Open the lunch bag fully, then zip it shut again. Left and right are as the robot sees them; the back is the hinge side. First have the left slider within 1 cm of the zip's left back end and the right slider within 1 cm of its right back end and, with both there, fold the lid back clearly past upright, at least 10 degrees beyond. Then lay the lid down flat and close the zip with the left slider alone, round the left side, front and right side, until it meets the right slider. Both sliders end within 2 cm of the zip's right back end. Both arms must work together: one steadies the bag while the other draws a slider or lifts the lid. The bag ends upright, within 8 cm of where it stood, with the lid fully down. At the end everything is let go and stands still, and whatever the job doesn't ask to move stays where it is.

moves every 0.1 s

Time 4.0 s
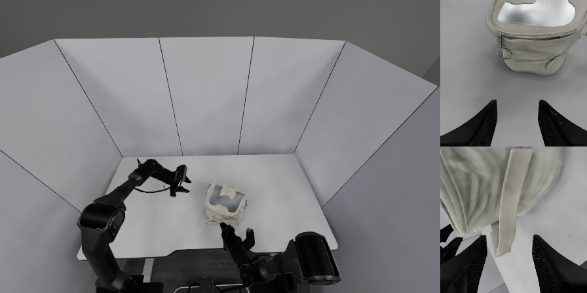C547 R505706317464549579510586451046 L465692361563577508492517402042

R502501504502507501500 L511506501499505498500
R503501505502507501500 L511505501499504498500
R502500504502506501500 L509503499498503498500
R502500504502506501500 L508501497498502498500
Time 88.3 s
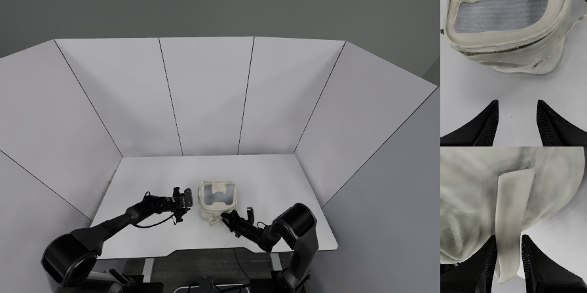C547 R505711332428539557516590460024 L464699344538583540519536408039

R502501497500495499490 L499484532495516505500
R502501497500495499490 L501487527495515504500
R501501496500495499490 L504489526495517502500
R501500496500495500490 L505491525494518500500
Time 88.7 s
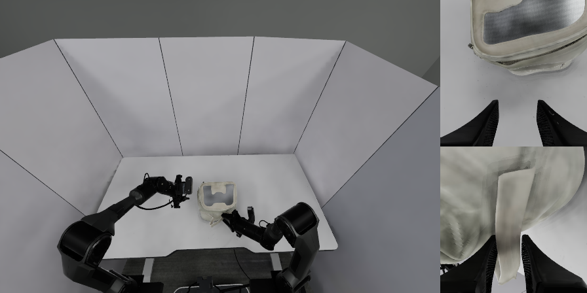C547 R506711332425539554518590461024 L464694355541586530501532405039

R501500497500496500490 L506494520495516499500
R501500497500496500490 L507496517495515497500
R500500497500496500490 L509499514495515496500
R500499497500497500490 L510500512495515495500
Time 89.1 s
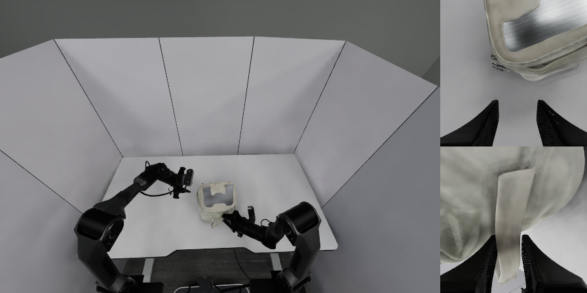C547 R506711331423539551520590462024 L465693362547586519486529405039

R500499498 L507500506496510496500
L507501504496509496500
R500499498500498500490 L508501504497508496500
L508501505497509496500
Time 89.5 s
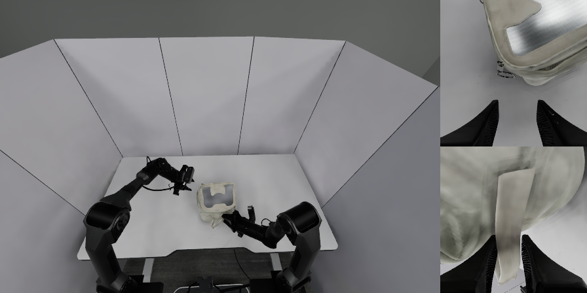C547 R506711331422539549520590462024 L467694364551585512478526406039

L508501505497509496500
L507501503497508496500
L507501502497507496500
L508501502497507495500
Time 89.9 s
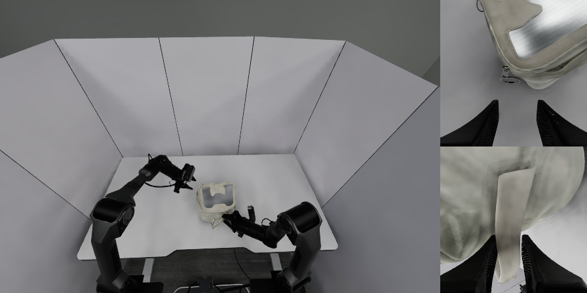C547 R506711331422539549521590462024 L469695366555583506471526408039

L506500501497505496500
L504500499498503497500
L503499498
L503499498
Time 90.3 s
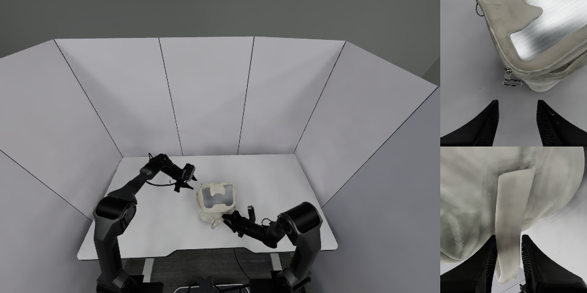C547 R506711331422539549521590462024 L469695367557582503469525408039

L502499498
L502499498
L502499499
L502499498
L502499498
L502499499
L502499498
L502499498
L502499498
L505501499499502499500
L508504500499503499500
L513508501499506499500
L516511502499507499500
L515509500499506498500
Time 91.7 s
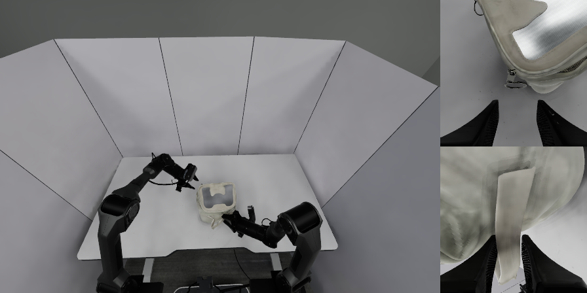C547 R506711331422539549521590462024 L471698368557582501466525410039

L514508498499505498500
L513507498500504499500
L513507499500503499500
L511505499
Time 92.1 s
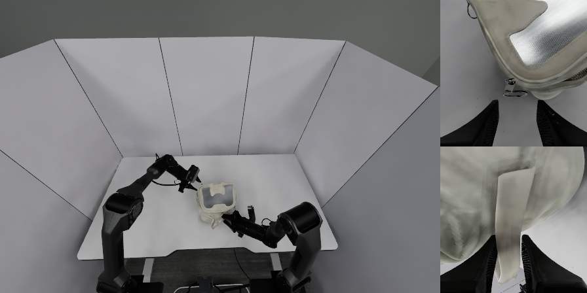C547 R506711331422539549521590462024 L474701368557582498462524411039

L509504500
L509505501
L509505501
L509505500
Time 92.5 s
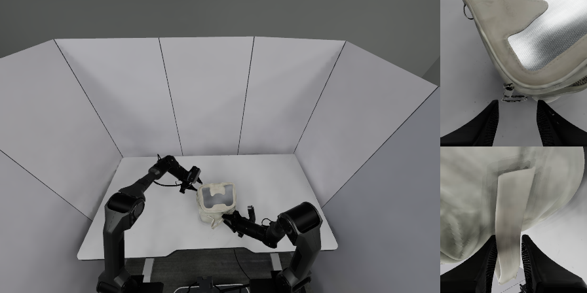C547 R506711331422539549521590462024 L475702368558582497462524411039

L509505500
L507504500
L506503499
L506502498
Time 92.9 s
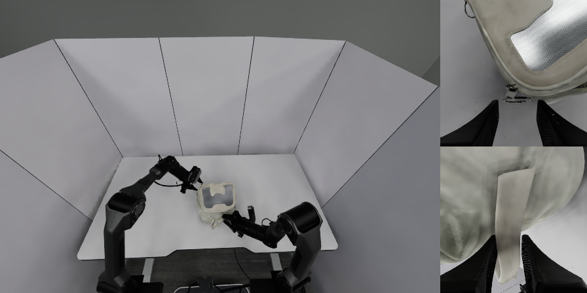C547 R506711331422539549521590462024 L476703368558582498462525411039

L506502499
L506502498
L505501498
L505501498
L506501498
L506501498
L506501498
L505501498
L505501498
L506501498
L506501498
L506502498
L507502498
L507502498
L508503497500501499495
L509503497500501499495
L509503497
L508503496
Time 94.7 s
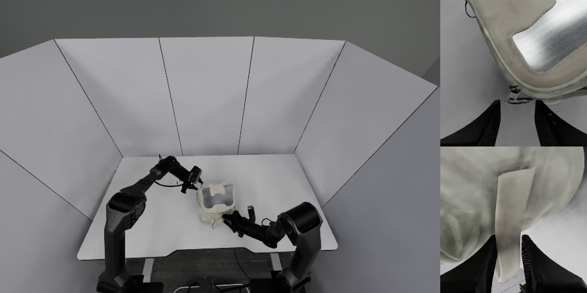C547 R506711331422539549521590462024 L477703369558582499462526411035

L508502496
L507502496
L507502496
L507502496
L507502496
L507502496499501500493
L506502496499501500493
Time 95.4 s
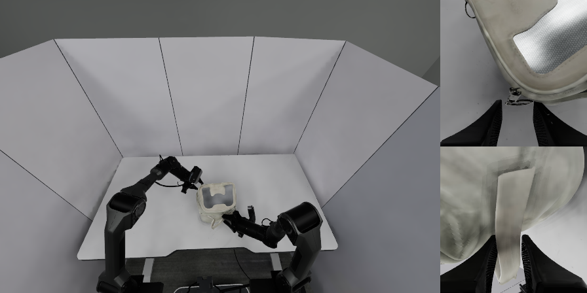C547 R506711331422539549521590462024 L477704369558582499462526411030

L506502496
L505501497
L505501497
L505501497
L505501497
L505501497
L504501497
L504501497
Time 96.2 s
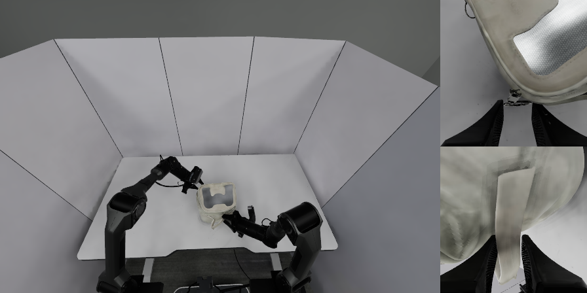C547 R506711331422539549521590462024 L477704369558582499462526411029

L503500497
L503501497499500499494
L503501497499500499494
L503501497499500500494
L503501497499501500505
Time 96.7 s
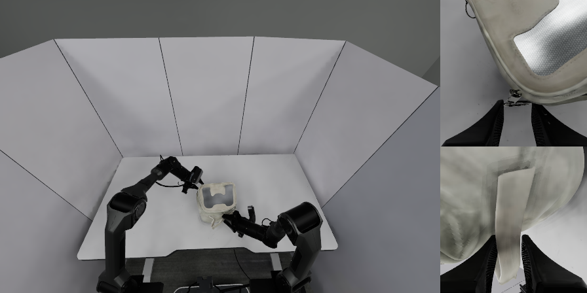C547 R507711331422539549521590462024 L478704369558582500462526411028

L503501496
L503500496499501500490
L503501496
L503501496
L503500496
L502501496
L503501496
L503501496
L503501496
L503501496
L503501496
L502501497
L502500497
L502500497
L502501497
L502500497
L502500497
L502500497
L502500497
L502500497
L502500497
L502500497
L502500497
L502500497
L500501497501500501490
L498500498502499502490
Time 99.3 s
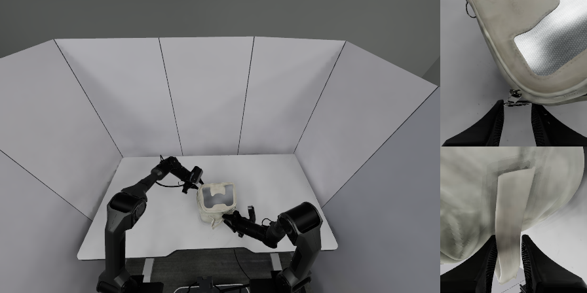C547 R507711331422539549521590462024 L478704369558582500463526411028

L494500497505497506490
L491500497508496510490
L487500495509495512490
L483500493509494513490
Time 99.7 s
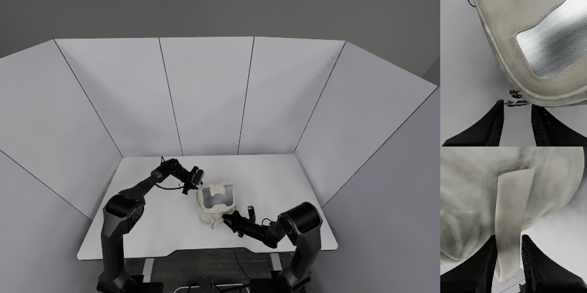C547 R506711330422539548521590462024 L476703369550586510467530410028

L482499489507493513490
L481499487506492514490
R501500502 L482499485506491514490
R502500503 L483499484505490514490
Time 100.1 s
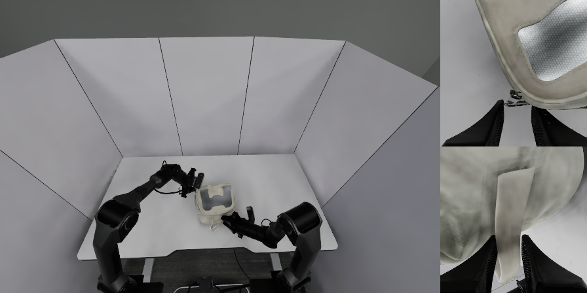C547 R505711329420539546523590464024 L472702366536591522474532409028

R503501504 L484499482504490512490
R504501505499503501490 L485500480503490510490
R504500506498503501490 L488501478501490507490
R504500507498504501490 L490502476500490506490
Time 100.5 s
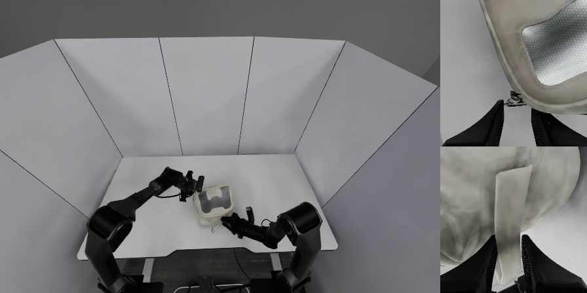C547 R505711327419539544525591466024 L468701362524592530486534407028

R505500509498505502490 L492503475499490505490
R505500510498506502490 L494503474498490504490
R505500511497506502490 L496504473497491503490
R505499512498506502490 L498505472496491503490
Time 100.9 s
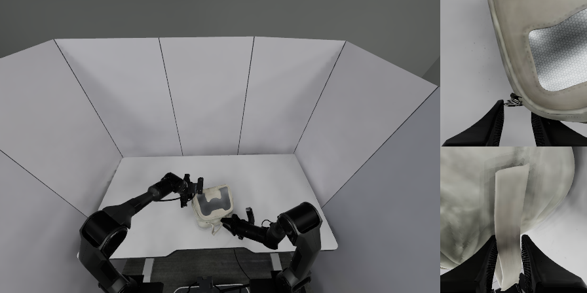C547 R505711326419539543526591467023 L466700358517592534501535406028

R505498513497507503490 L500506471495492503490
R505498514497507503490 L501507470495494503490
R504498514497507503490 L504508468494494502490
R504498514497507503490 L506509466493494501490
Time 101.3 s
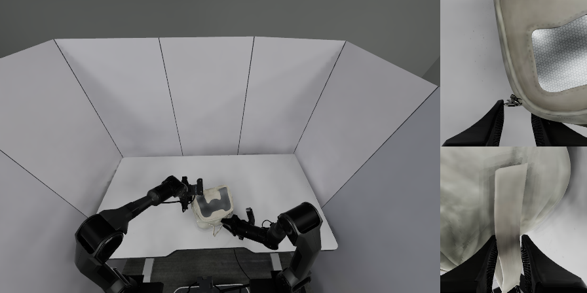C547 R505711326419540543527591468023 L465699354512593536513534407028

R504498515496507504490 L509510465492494500490
R503498515496508504490 L512511464492495500490
R503497516496508504490 L514512462491496500490
R503497516496508505490 L516513461491496499490
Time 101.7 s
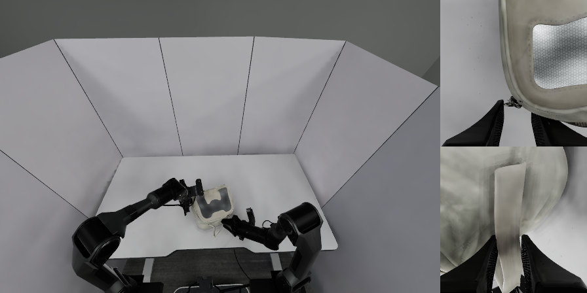C547 R506711326419540543528591468023 L464699349508594534528530409028

R502497516496508505490 L519513460491497499490
R502497516496507504490 L521513461491498498490
R501498514498505503490 L522512466492496497490
R499499511499503502490 L520511471493494496490
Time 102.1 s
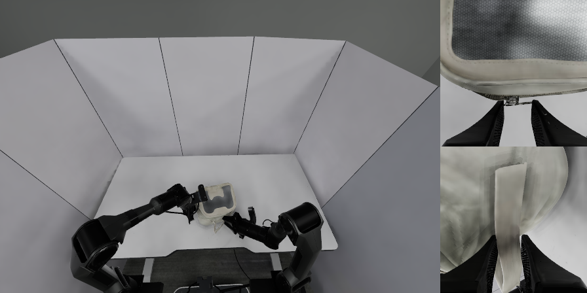C547 R507711329421539548523590463023 L469700338506596526536522409028

R498499507 L517509477494491496490
R497499504 L512508484496489497490
R497499503 L508507490497491498490
R497499502 L507506494498491498490
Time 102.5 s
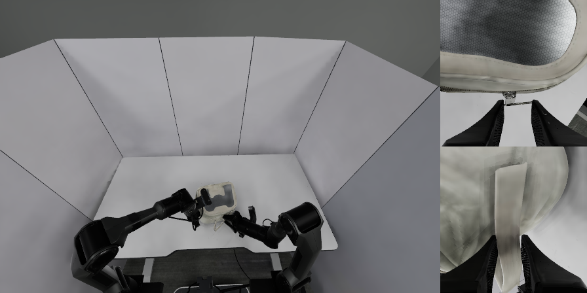C547 R507711330422539549522590463023 L473701332505597522547517413028

R497499501 L507505497498492498490
R497499501 L507504497499491497490
R497499501 L506504499499493498490
R497499501 L506504501499494498490
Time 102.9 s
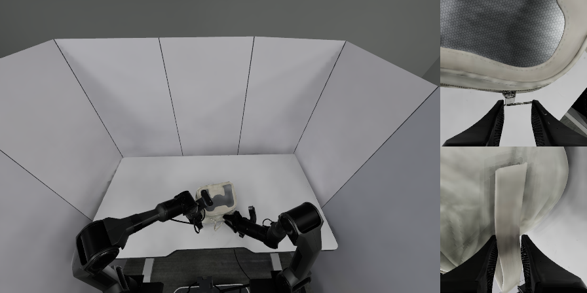C547 R507711330422539549522590463023 L474701329504598521555515418028

R497499501 L505503502500495498490
R497499501 L504503504500496498490
R497499500 L503503506
R498499499 L502503507
